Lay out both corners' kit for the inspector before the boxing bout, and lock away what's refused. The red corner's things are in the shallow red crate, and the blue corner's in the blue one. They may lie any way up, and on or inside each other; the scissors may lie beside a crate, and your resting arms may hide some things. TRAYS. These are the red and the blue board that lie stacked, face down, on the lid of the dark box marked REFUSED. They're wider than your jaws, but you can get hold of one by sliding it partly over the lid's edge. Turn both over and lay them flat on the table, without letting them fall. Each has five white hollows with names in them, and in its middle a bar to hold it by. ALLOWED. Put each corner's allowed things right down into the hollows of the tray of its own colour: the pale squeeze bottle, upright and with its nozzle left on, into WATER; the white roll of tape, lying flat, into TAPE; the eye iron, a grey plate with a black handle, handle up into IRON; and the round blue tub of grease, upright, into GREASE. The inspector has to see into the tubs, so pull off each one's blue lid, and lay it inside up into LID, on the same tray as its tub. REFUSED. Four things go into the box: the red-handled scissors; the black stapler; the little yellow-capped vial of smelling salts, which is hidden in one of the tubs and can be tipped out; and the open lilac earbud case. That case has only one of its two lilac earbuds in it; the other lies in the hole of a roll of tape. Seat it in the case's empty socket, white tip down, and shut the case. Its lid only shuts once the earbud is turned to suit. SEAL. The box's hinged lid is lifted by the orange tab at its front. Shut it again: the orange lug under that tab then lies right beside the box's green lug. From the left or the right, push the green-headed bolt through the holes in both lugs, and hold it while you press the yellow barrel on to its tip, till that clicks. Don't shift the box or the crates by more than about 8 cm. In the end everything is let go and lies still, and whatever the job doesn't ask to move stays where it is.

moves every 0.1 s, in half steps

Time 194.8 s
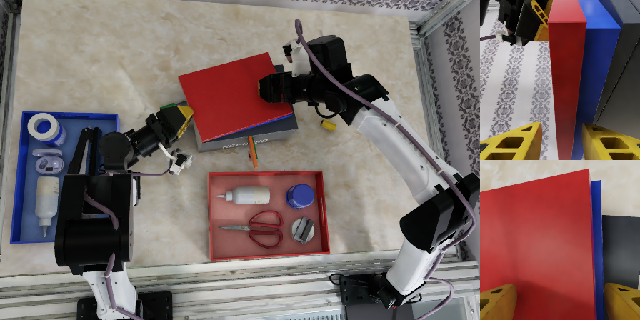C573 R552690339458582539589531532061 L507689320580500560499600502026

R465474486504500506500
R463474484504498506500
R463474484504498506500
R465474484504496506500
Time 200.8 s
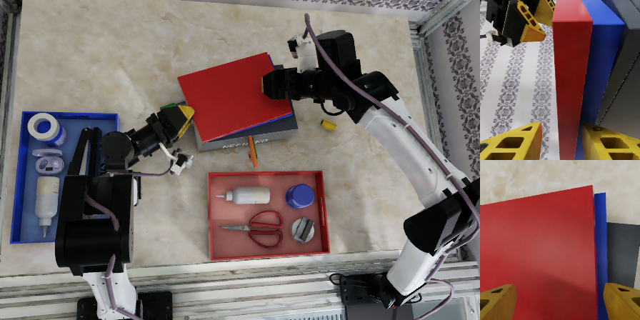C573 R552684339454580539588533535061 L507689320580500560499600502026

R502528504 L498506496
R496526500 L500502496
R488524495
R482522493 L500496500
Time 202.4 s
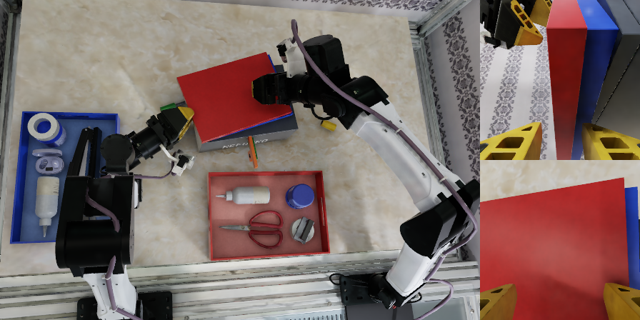C573 R546684337454580539587533536060 L507689320579500562499600501026

R496520504
R496520504
R498520504
R498518502
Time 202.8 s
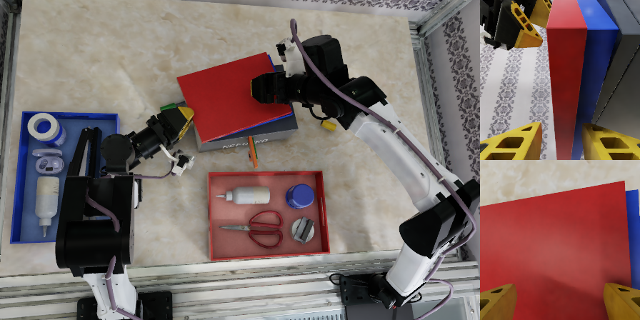C573 R546684337454579540588533535060 L507689320579500562499600501026

R500518500
R502518498
R502518496
R502518496
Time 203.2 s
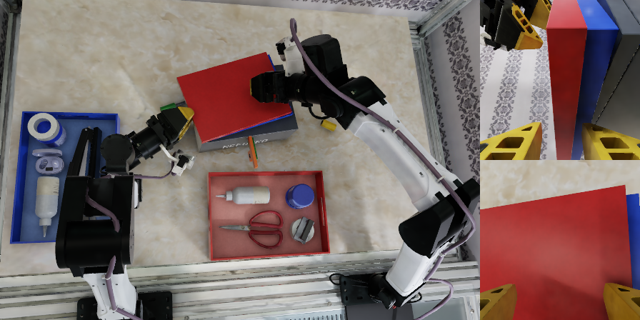C573 R545684338454579541587533536060 L507689320579500562499600501026

R502518494
R504518494
R504518492
R504516492
R504516492
R504502492
R504488492
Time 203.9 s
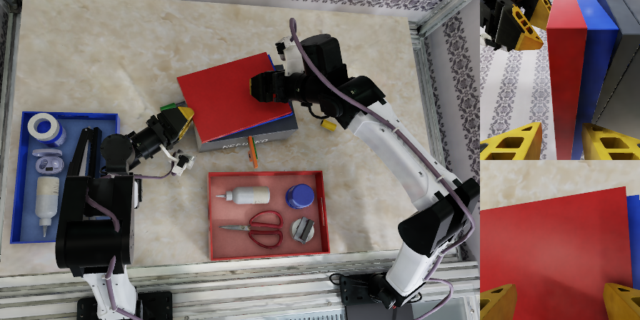C573 R545684338454579541587533535060 L507689320579500562499600501026

R518486499
R530486503
R538484508
R540484510
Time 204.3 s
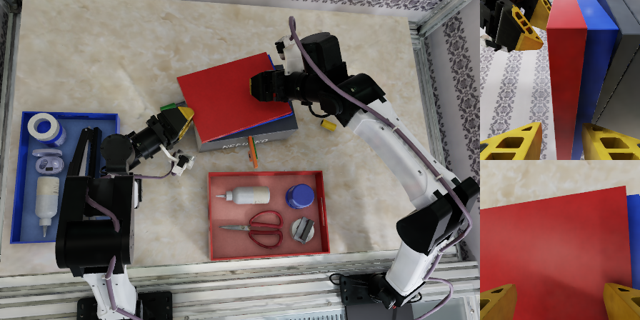C573 R546684338454580539588533535060 L507689320579500562499600501026

R542488512
R540492510
R534496508
R530502503
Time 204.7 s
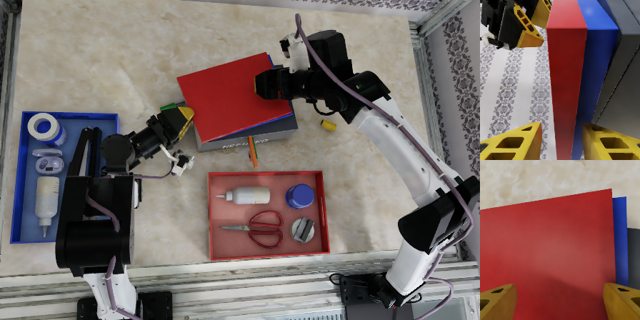C573 R548684339453580539587534536060 L507689320579500562499600501026

R528510503
R528514501
R528514501
R528514499
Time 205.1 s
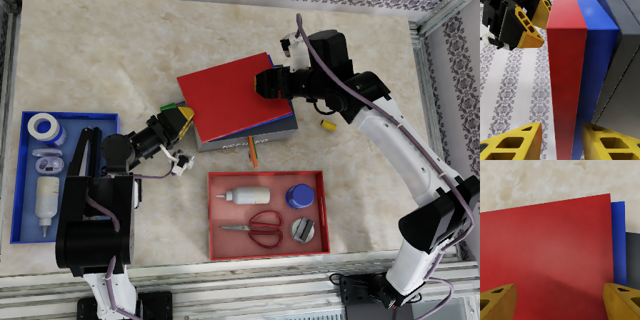C573 R548684340453579540587534536060 L507689320579500562499600501026

R528514497
R528514495
R528514495
R528514495
R528514495
R528514495
R528514495
R528514495
R528514495
R528514495
R528514495
R528514495
R528514495
R530504495
R530494495
R532486495
R532474497
R532474499
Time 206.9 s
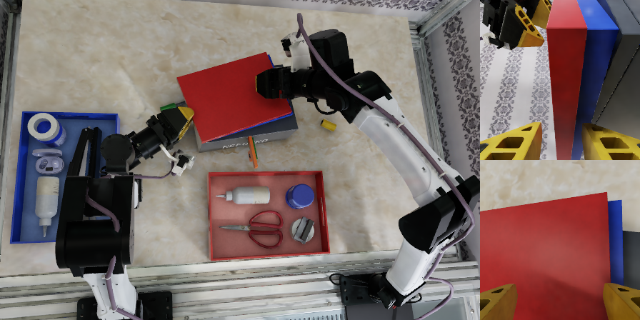C573 R549684340454580539587533536060 L507689320579500562499600501026

R528476499
R522476501
R514470503
R510456508512498505500
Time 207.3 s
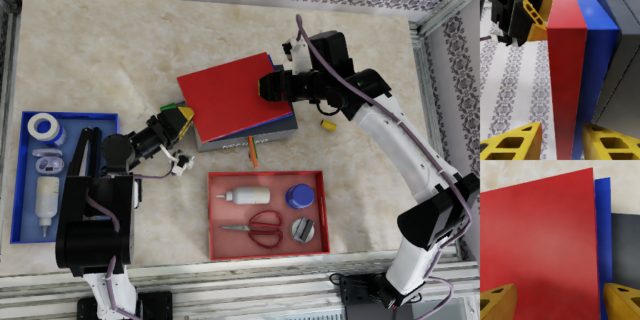C573 R551688338456583535589533533060 L507689320579500562499600501026

R508450510512498505500
R508450510512500505500
R508452510512500505500
R504452508512500505500
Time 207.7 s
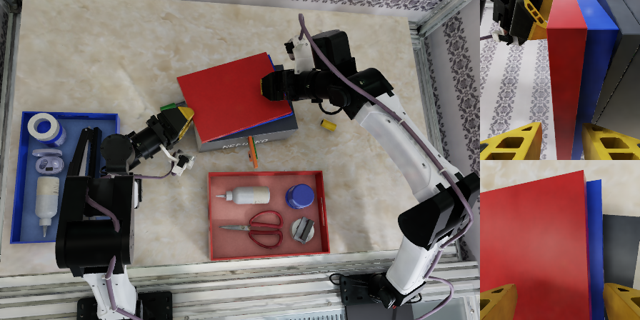C573 R553688339457583535589532533060 L507689320579500562499600501026

R498454506512500505500
R494456502510498504500
R492462502510498504500
R494476502506500504500
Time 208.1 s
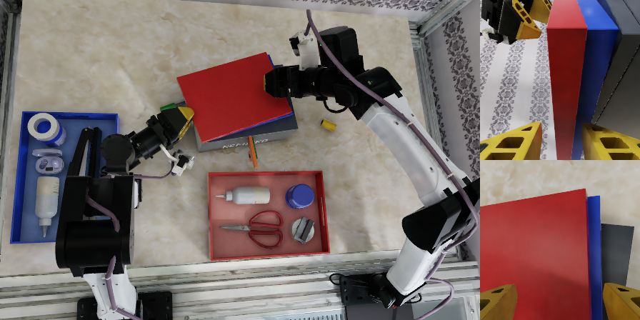C573 R553682340455581538588532535060 L507689320579500562499600501026

R494494500
R496506502
R496508502
R498510504
R498510502
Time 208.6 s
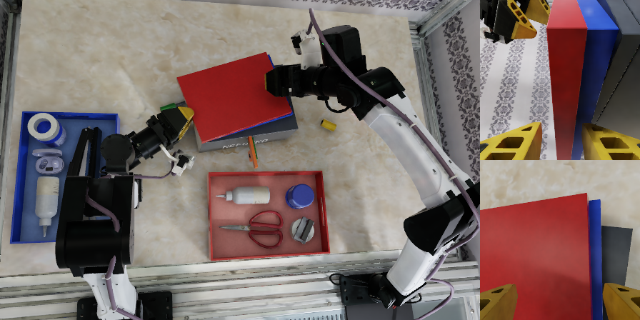C573 R553681340455580539588532535060 L507689320579500562499600501026

R498508502
R498510502
R498510500
R500510500
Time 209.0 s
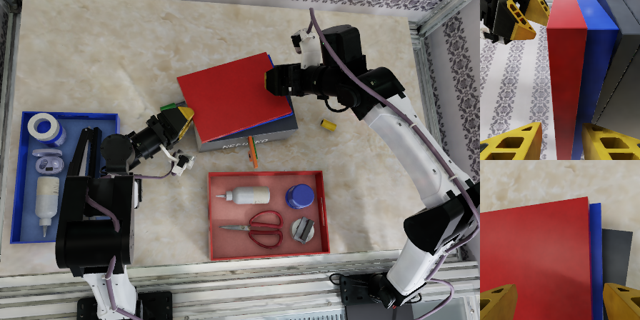C573 R553680340455580540588532535060 L507689320579500562499600501026

R500512498
R500512500
R496518496
R492526494498498498500
R494526494
R494528494
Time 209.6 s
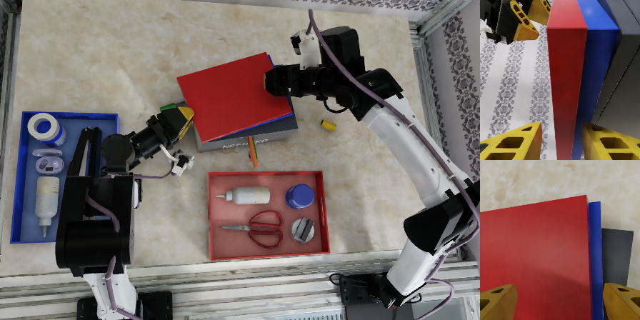C573 R553682340455580540588533535060 L507689320579500562499600501026

R492528494
R492530494
R492532492
R492530494
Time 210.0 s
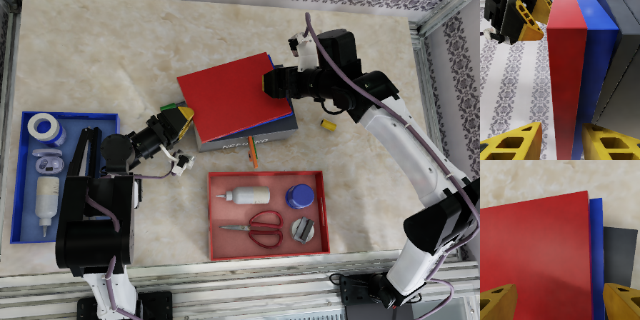C573 R552684340454580540588533535060 L507689320579500562499600501026

R492528494
R494524496
R494518496
R496518496
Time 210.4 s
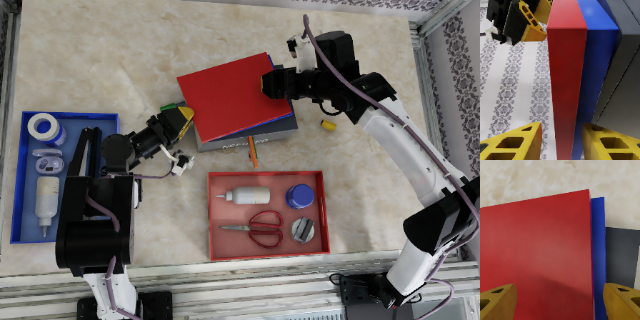C573 R552685340454579540588533536060 L507689320579500562499600501026

R496520494
R496520494
R498518494
R500516496
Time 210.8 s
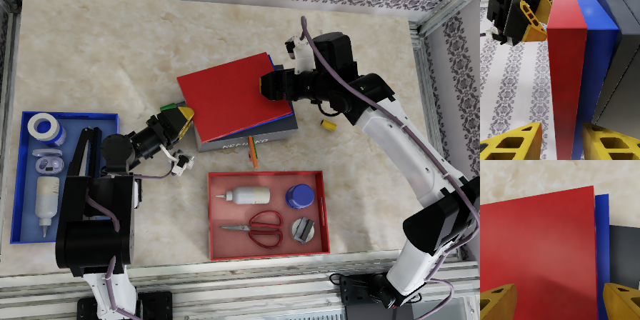C573 R551685340454579540587533536060 L507689320579500562499600501026

R500514498
R502510500
R502508500
R500508500
R500508500
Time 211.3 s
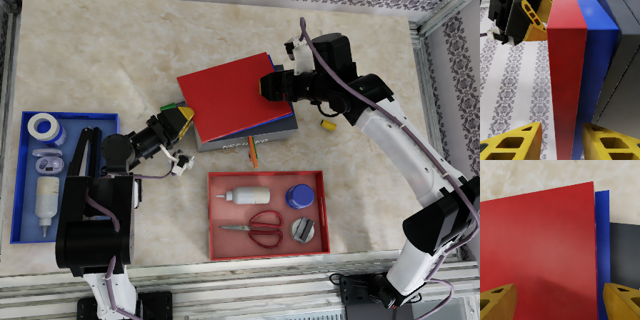C573 R551686339454580539588533536060 L507689320579500562499600501026

R500506500
R500504500
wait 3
R494498498
R486498495
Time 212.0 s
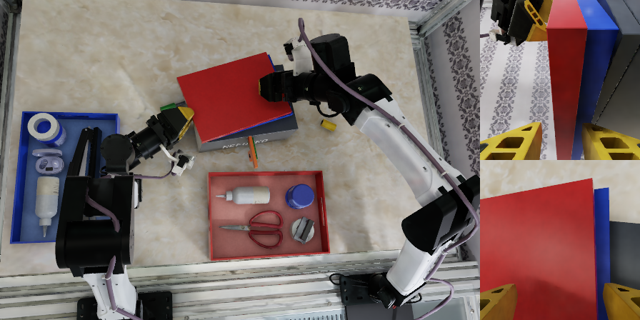C573 R551687339455580539588532536060 L507689320579500562499600501026

R480496491
R478496493
R480494493
R486494497
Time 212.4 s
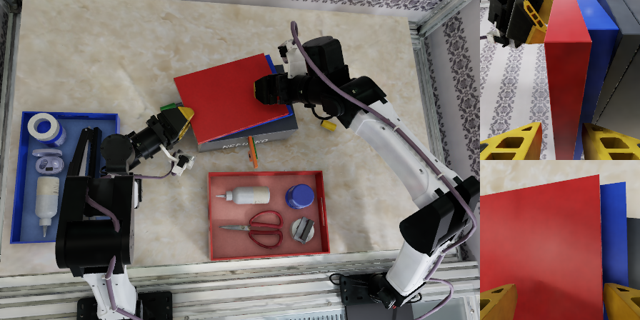C573 R548688338456581539588531536060 L507689320579500562499600501026

R484492497
R482492497
R480492497
R482492497
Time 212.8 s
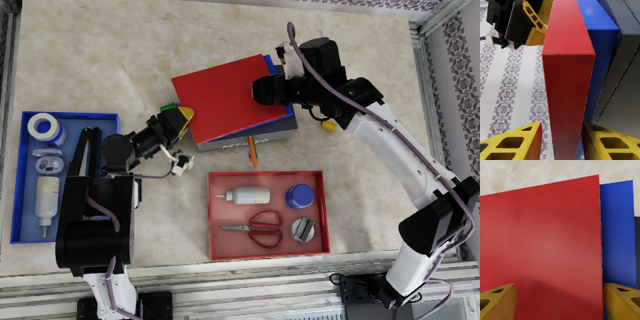C573 R547688337456581539588531535060 L507689320579500562499600501026

R486492499
R490492502
R492492502
R492492502
R492492502
R492492500
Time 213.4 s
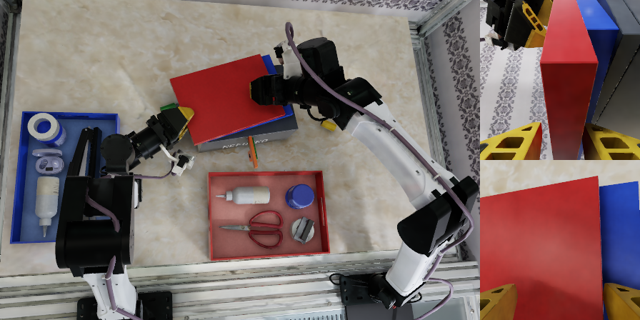C573 R546688337456581540588531535060 L507689320579500562499600501026

R494492498
R496492498
R498492498
R500494498
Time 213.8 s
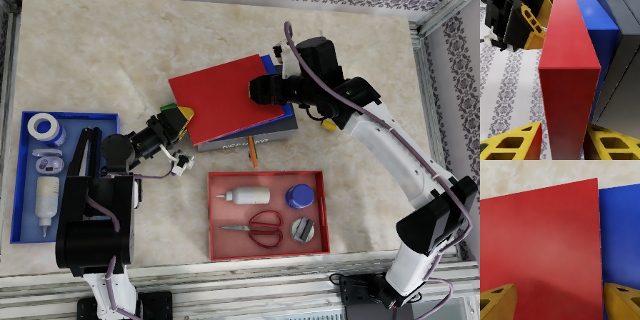C573 R546687338456580540588531535060 L507689320579500562499600501026

R500494498
R500496498
R500496498
hold
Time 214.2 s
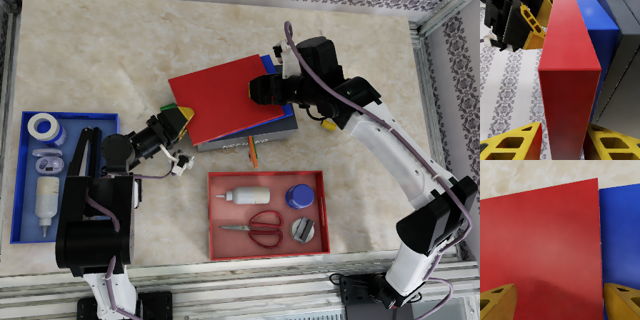C573 R545687337455580539588532535060 L507689320579500562499600501026

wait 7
R520490509 L500502500
R537482516 L500504500
R559466517502502496500 L500504500500500500475
R577450516506504492500 L500504500500500500475
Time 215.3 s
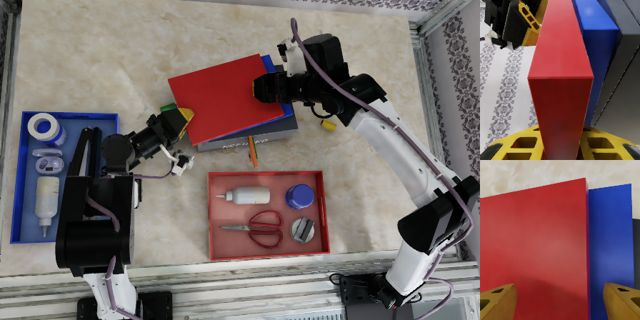C573 R549686338456581538588532534060 L507689320579500562499600501013

R568452509506502490500 L500504500500500500489
R570442495510500490464 L500504500500500500488
R575428485514498491464 L500504500500500500488
R589420478516500491480
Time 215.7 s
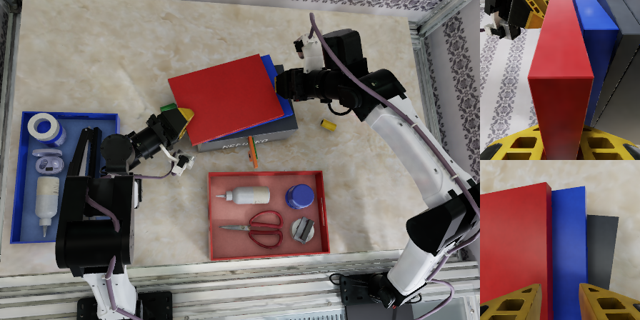C573 R558682339459582539589529534025 L507689320579500562499600501013

R581438480512502491500
R583456476509502488500
R583472472507500486500
R596478462503500484500
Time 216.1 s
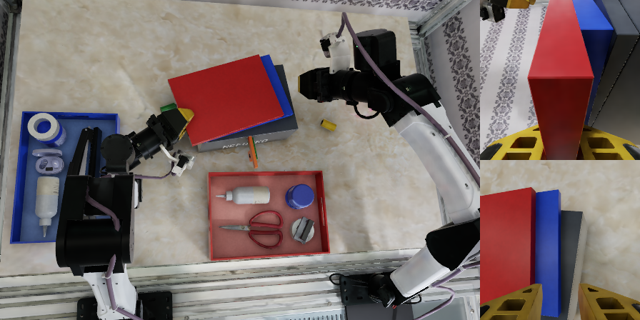C573 R567675337460581543590526534024 L507690320579501562499600501013

R581474470505500486500
R581464470509500488500 L500488500
R582466464509500488500 L500474500
R592468456507500486500 L500464500
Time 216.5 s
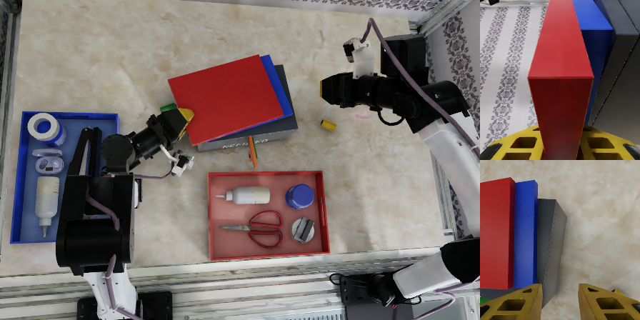C573 R580671333464582544592522533024 L507690320579501562499600501013

R578472465505500488500 L500462500
R576472465505500488500 L506452496500506502490
R578476459505498488500 L512448495498510502490
R590476452503498488500 L516444493498514504490
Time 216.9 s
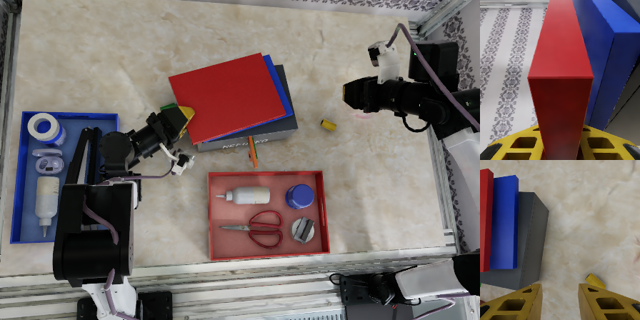C573 R591666330468583547593517533024 L507686319580501561498600500013

R574478457502498490500 L514452495500512504490
R570474455504498490500 L537450488500516504490
R568480451502496490500 L557450481498520504490
R579480444502496490500 L575442473498526506490
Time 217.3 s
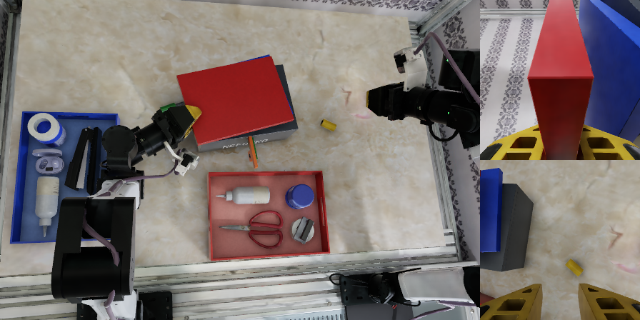C573 R602662326472583549594513532024 L512681317583503555497600499013

R568482455502498492500 L561444479500522504490
R564480451502496490500 L559450477500518504490
R564482447502494490500 L563460475498516504490
R573480439503496488500 L577458469498518506490
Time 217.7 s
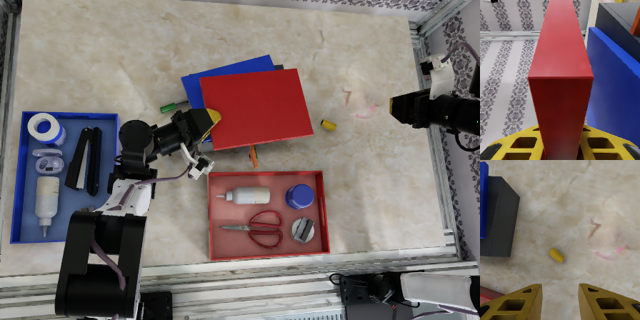C573 R613658321475582551594510531024 L523677313589505546495600499013

R562484447500498490500 L561456477500514504490
R555482444503496488500 L559454481502512504490
R553484440503496488500 L563458481502510504490
R561480433505496486500 L579458476502512504490
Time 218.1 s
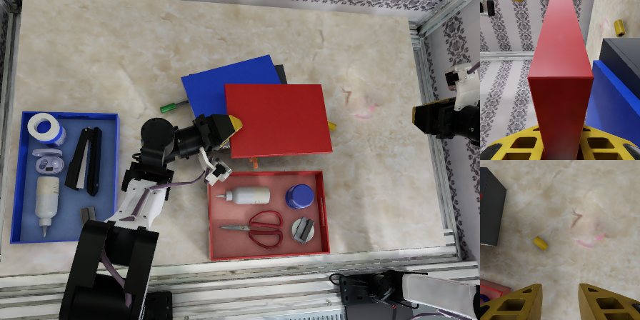C573 R622654315479582553595504530024 L534675309593507536493600498013

R543484438505498486500 L585456472502512504490
R514492449503496486500 L583456474502510504490
R496502460501496488500 L581458478502508504490
R495510470498496490500 L581462478502510504490
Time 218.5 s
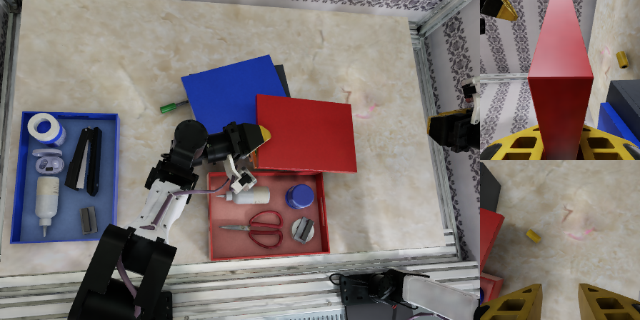C573 R625651310482581556595500531024 L548673303596509527491600498013

R503512476498498490500 L581466476504512504490
R509510480498500490500 L579474478502512504490
R509510482498500492500 L579494478500516506490
R507508482498500492500 L579514480498520510490
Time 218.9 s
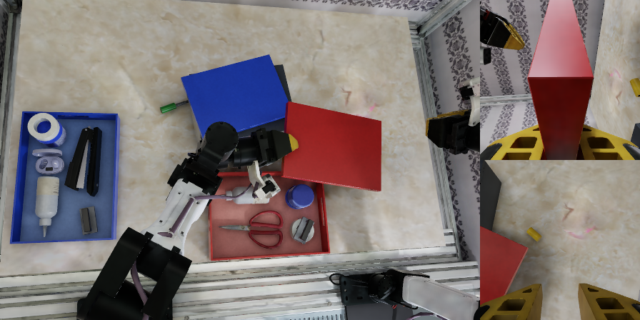C573 R625651309482582555595499532024 L561670298598509517490599502013

R507508482498500492500 L559524489496514510490
R507506486500500494500 L534526496496512510490
R504502492 L514522501496510508490
L508510504476504503490
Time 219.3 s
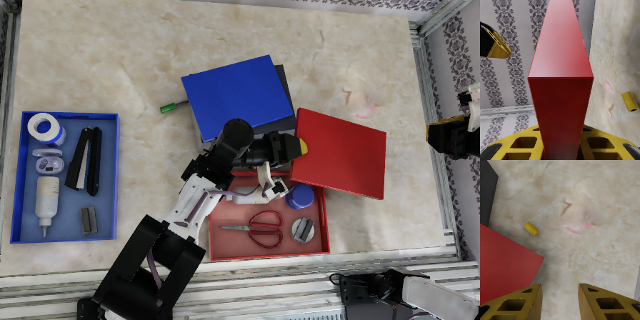C573 R626652307484582555595497532024 L567675297598514512486599500013

L506502500454502498490
L504494496416496492490
L504490496386490489490
L504490496366488488490
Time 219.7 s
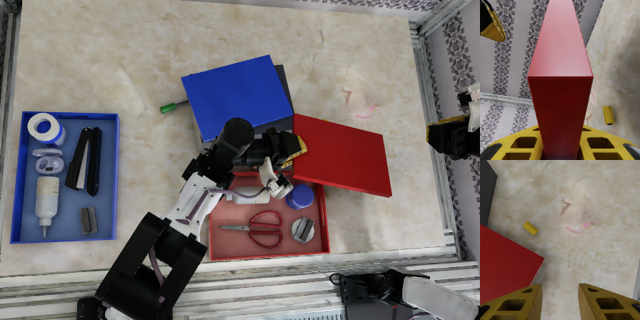C573 R626652307485582555595496532024 L567676297598514511490593465013

L504490498357486485490
L504490498351486485490
L504488498349484485490
L504488498347484485490
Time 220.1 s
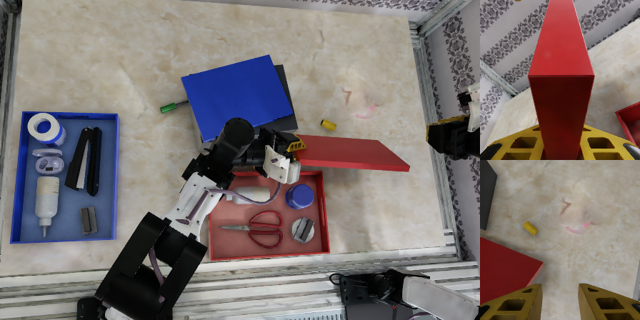C573 R626652307485582555595496532024 L567676297598514511502551414013

L504488498347484485490
R480508495 L504488498347484485490
R461514486 L504488498349484485490
R439520477 L504486498361486486490
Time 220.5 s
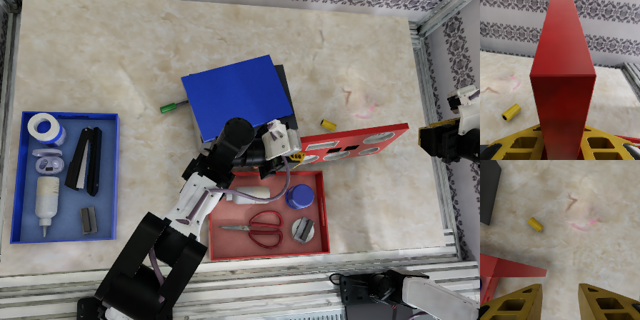C573 R622655305484584552594497535024 L567676297598514511513482402013

R429512475504506500500 L504486498372488486490
R435508479506510502500 L504486500386490487490
R437510483506512502500 L506486500406492490490
R439514483506514502500 L506486498420494490490
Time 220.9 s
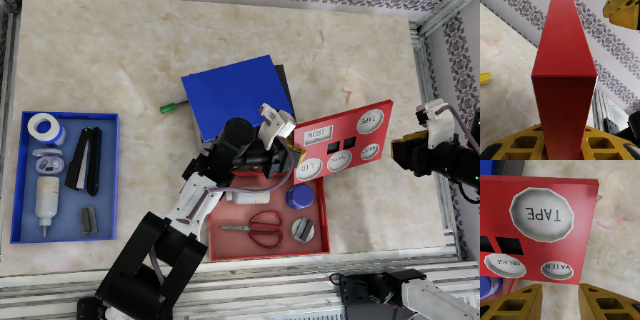C573 R608659299482584551593497538024 L567677298598514511517435426013

R441516485506514502500 L506484498434496493490
R447512488508514502500 L504482500456498494490
R458506494508516502500 L504482500474500497490
R466502498508516502500 L504482500486502497490
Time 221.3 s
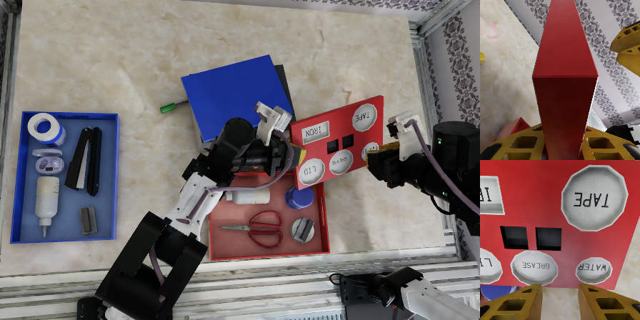C573 R598663294482584551593497538024 L567677298598514511518420443013

R474498501508514502500 L504482500492504498490
R480498501508514502500 L504482500
R486496503506512502500 L506482500
R488494503506510502500 L506484500
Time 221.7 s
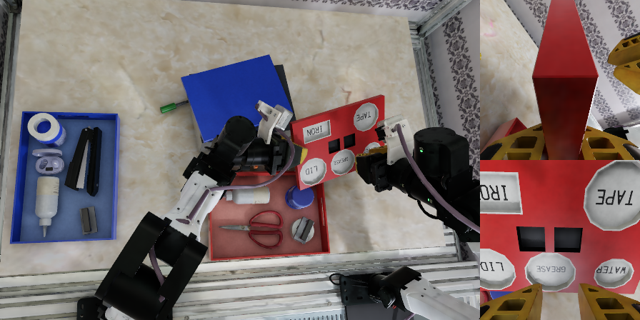C573 R594665293483584552593496536024 L567676298599514510517418445013

R490494504506510502500 L502490498
R488496503506508502500 L500496498
R488498501506508502500
R490496504506508502500
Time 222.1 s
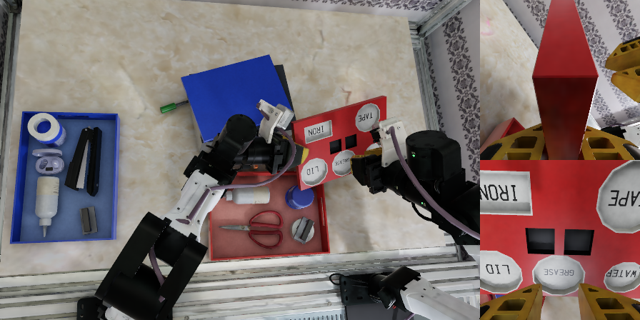C573 R591665292484584552594496535024 L568675297599514508516418445013

R494494506506508502500
R500490508506508502500 L500496500
R502492508506508502500 L500496500
R502492508504506502500 L500496500
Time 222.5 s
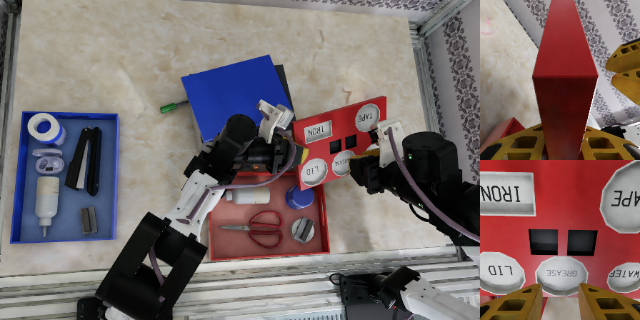C573 R591665292484583553594496534024 L568675297599514508516418445013

R502492506504506502500 L500496502
R502492506504506502500 L500496502
R502492506504506502500 L500496500
R500492504 L500496500
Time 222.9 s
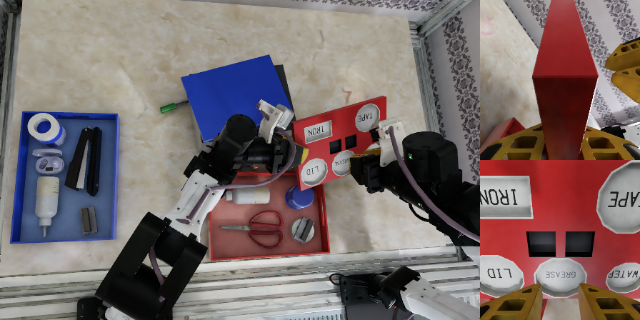C573 R591665293485583554595497532024 L568675297599514508516418445013

R500494502 L500496500
R500494502
R500496502
hold
L500496502
R497510512
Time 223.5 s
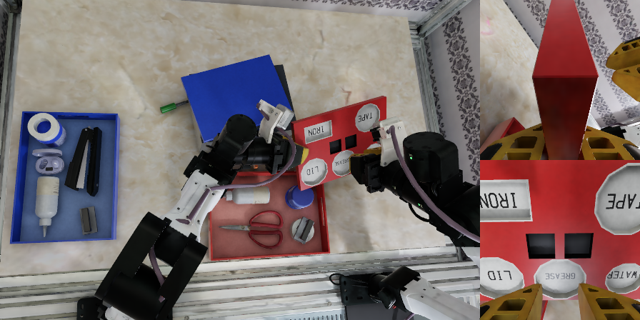C573 R591665293485582555595497531024 L568675297599514508516418445013

R497524524
R494538534
R490550536
R492556536494500496500
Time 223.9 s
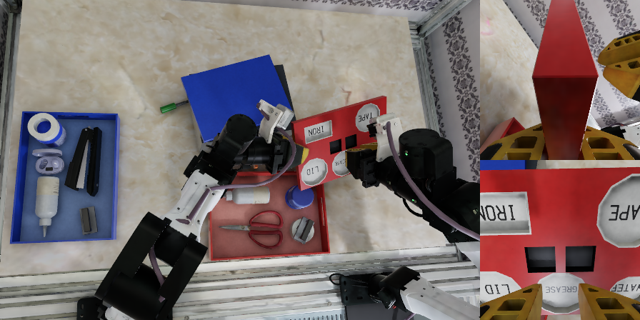C573 R590667297484581557595497531024 L568675297599514508516418445013

R493546526494498496500
R495540522494498496500
R499536518
R499540518494498496500
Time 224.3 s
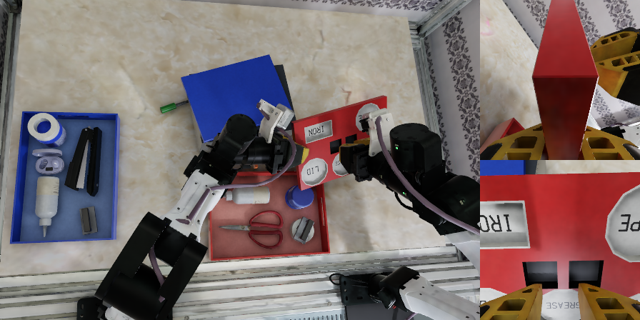C573 R588670299484581557595497530024 L568675298599514508516418445013

R501542514494498496500
R501542514494498496500
R501542514494498496500
R499542516494498496500
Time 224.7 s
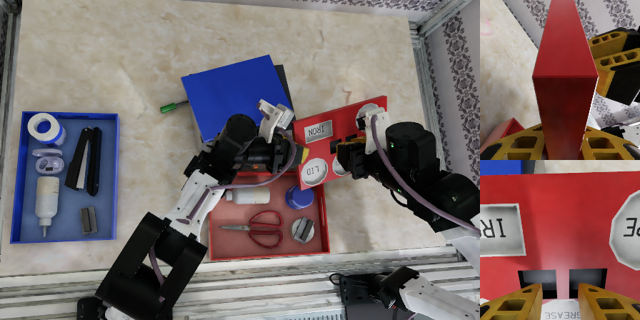C573 R588672301484580557595497530024 L568675298599514508516418445013

R501538512492496496500
R502534508492496496500
R504530506492496496500
R502528504492496496500
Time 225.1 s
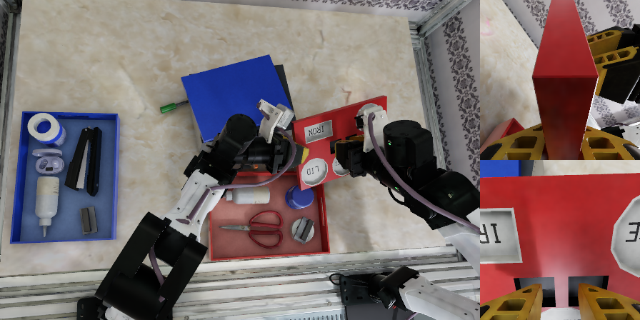C573 R588673302484580558595497530024 L568675298599514508516418445013

R502530502492496496500
R502530502492496496500
R502526500492496496500
R500516498494498498500
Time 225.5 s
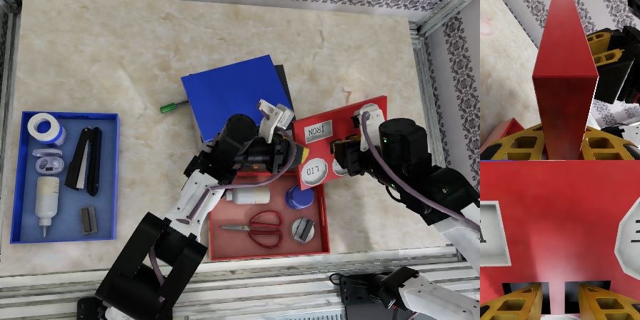C573 R588676303486582556595496530024 L568675298599514508516418445013

R498506498
R498502498
hold
hold
